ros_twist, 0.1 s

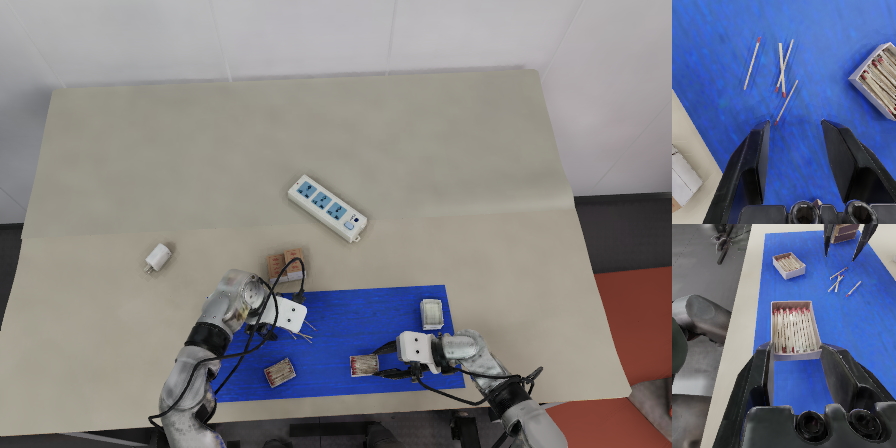R 252 -66 51, -6 88 -47, 100 6 -1, 32. L 321 119 30, -13 -30 -95, -93 36 1, 37. Camera 60 19 1020, 44 -1 -90, 0 -100 1

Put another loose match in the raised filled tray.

right_twist: {linear: {x: 0.000, y: 0.000, z: 0.000}, angular: {x: 0.00, y: 0.00, z: 0.00}}
right_gripper: {position: 0.031}
left_twist: {linear: {x: 0.000, y: 0.000, z: 0.000}, angular: {x: 0.00, y: 0.00, z: 0.00}}
left_gripper: {position: 0.038}
